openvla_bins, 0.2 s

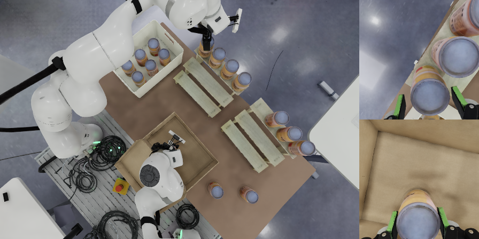R -51 148 941, 13 -10 99, 85 53 -6, 63. L 122 -342 824, 16 14 98, -8 99 -13, 76. Camera 1033, 1 -13 -99

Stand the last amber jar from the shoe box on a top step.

138 120 104 128 128 124 128 119 127 111 128 128 128 221
